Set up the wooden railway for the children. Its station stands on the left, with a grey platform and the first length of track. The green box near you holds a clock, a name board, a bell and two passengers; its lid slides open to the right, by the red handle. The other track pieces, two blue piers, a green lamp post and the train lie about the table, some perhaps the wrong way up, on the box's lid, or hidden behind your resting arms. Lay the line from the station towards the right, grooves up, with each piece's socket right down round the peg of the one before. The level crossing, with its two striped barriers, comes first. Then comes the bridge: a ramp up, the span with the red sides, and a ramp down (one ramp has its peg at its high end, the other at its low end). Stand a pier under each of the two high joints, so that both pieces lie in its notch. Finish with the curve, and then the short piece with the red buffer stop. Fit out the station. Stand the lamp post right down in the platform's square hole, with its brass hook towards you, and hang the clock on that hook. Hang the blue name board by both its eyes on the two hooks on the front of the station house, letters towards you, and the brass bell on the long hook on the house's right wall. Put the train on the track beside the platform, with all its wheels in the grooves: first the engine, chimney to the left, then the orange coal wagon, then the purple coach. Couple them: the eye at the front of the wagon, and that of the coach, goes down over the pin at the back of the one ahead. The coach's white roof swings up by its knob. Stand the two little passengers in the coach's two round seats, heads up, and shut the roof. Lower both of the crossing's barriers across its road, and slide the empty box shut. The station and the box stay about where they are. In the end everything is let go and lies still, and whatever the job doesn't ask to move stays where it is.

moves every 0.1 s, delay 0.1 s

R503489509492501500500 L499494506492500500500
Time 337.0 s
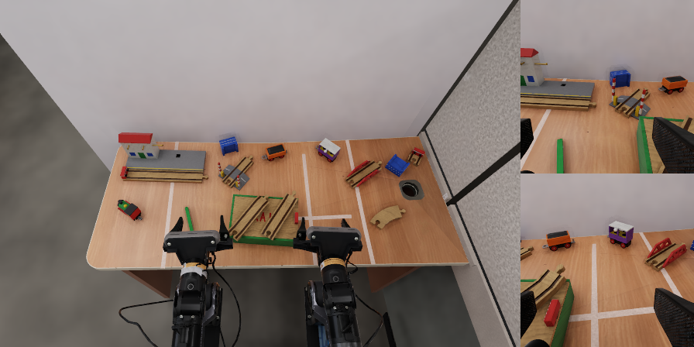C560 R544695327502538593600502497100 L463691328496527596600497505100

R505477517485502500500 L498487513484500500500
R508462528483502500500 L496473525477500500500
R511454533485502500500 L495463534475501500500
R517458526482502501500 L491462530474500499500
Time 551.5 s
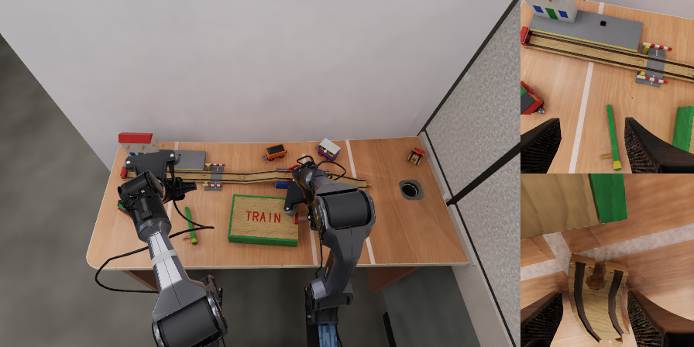C560 R551726344532594493524499597054 L441680341491589546598500521053

R500500500500500500473
R500500500500500500486
R500500500500500500489
R500500500500500500489
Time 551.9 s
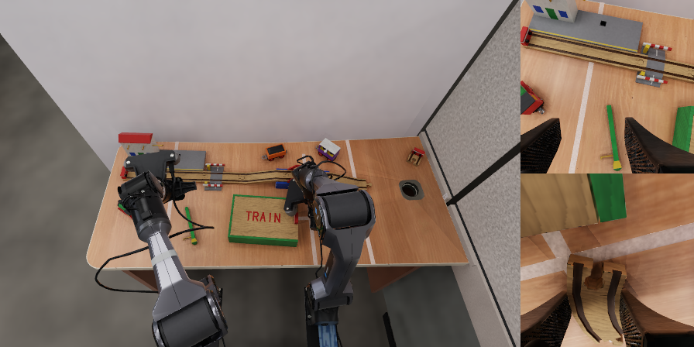C560 R551726344532594493524499597040 L441680341491589546598500521053

R500500500500500500489
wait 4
R505485502500498500490
R509470505500497500490
R525463514500492500490
R537462522500488500490
R547474527500485500490
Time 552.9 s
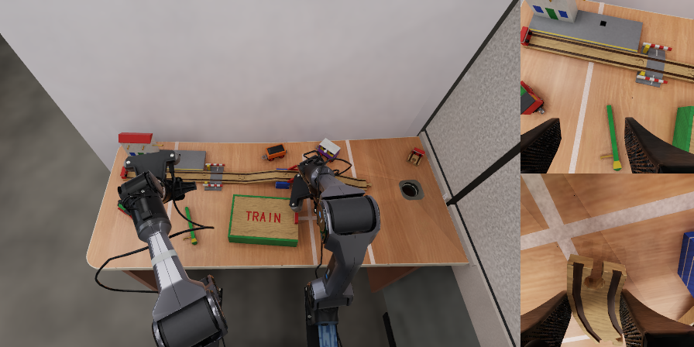C560 R557719347533594494519500598040 L441680341491589546598500521053

R552484530501484500490
R555490532501484499490
R556495534501483499490
R555496536501482499490
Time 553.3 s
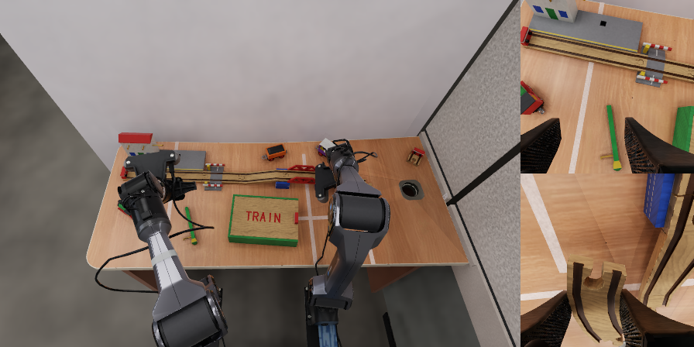C560 R574715355533594497505501600040 L441680341491589546598500521053

R555496536501482499490
R554497536501482499490
R553499535502483500490
R536507527502487501490
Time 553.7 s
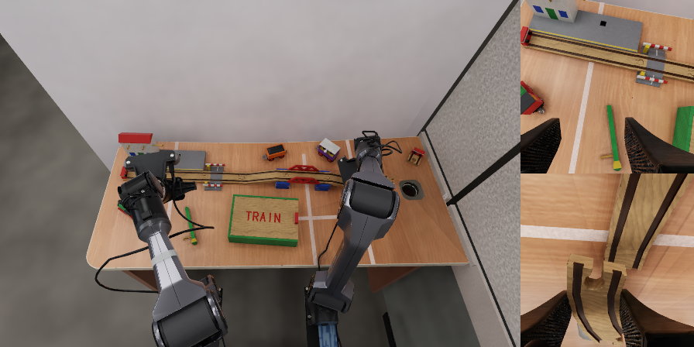C560 R593715366534594503487501599040 L441680341491589546598500521053

R521514520502491501490
R507511513502495500490
R501504509502497500490
R500497507
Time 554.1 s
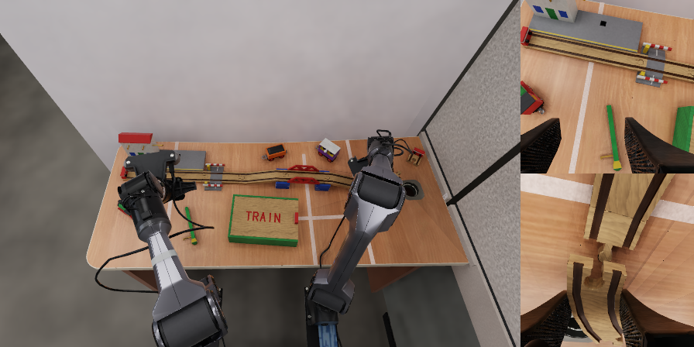C560 R600720371533594506478501598040 L441680341491589546598500521053

R500495506
R500495505
R500495505
R500496505
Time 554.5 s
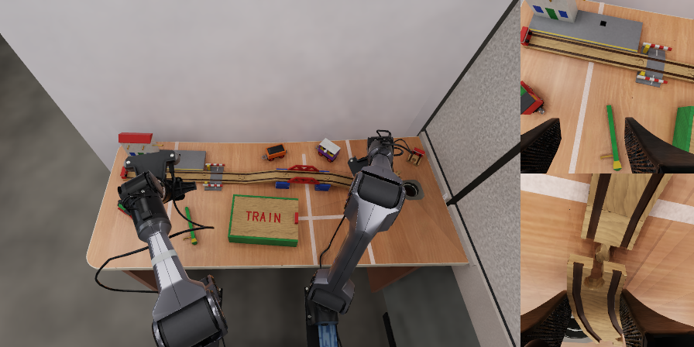C560 R601720371533594507477501597040 L441680341491589546598500521053

R500497504
R499498502
hold
hold
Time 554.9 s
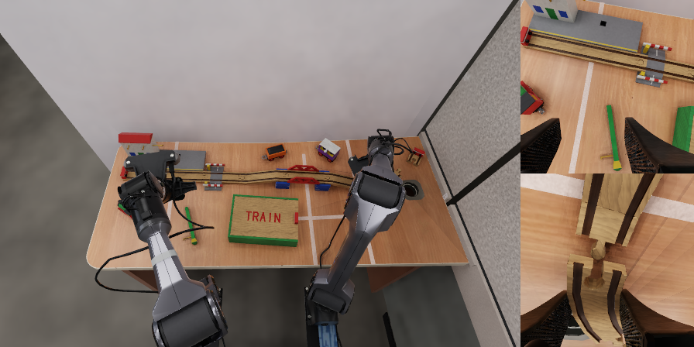C560 R601720372533594508476500597040 L441680341491589546598500521053

hold
R496499500
R493500500
R494500499
R495502498
R497504498
R499505498
R500506498
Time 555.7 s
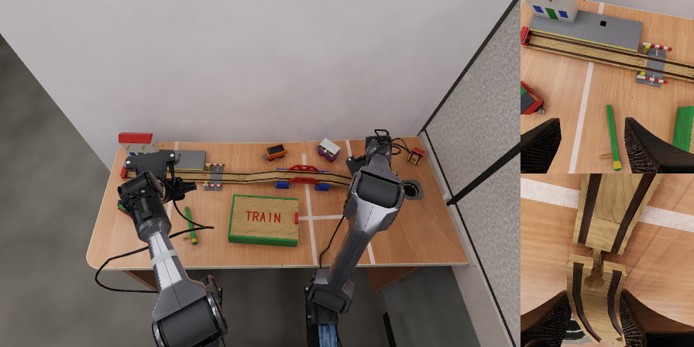C560 R599720373532594509476499597040 L441680341491589546598500521053

R500505497
R500505496
R500504496
R500504496
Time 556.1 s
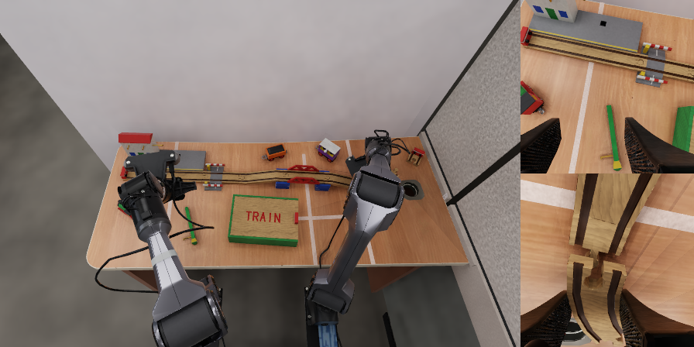C560 R599721373532594510476498597040 L441680341491589546598500521053

R500503497
R500504496
R500503497
R500503498
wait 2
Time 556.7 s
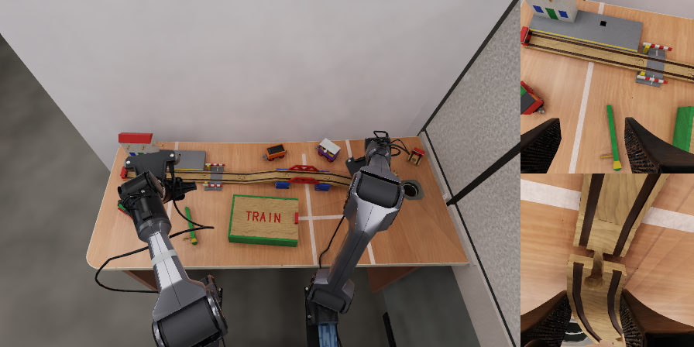C560 R599721372533594509477499597040 L441680341491589546598500521053

R499498499
R499494499
R499497500
R499500500
R499501501
R499503501
R499503499
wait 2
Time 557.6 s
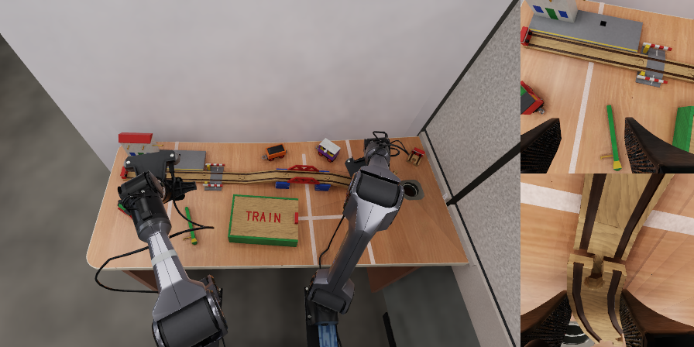C560 R599722372533594508477500597040 L441680341491589546598500521053

hold
hold
R500496501
R500492501
R500494501
R500497502
R500499502
R500500502
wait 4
R500502501
R500504501
R500505501
R501505501
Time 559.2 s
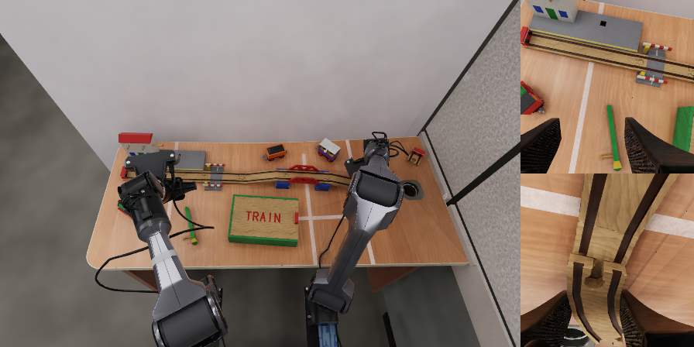C560 R599723372533594508477500597040 L441680341491589546598500521053

R500503500
R500502500
hold
hold
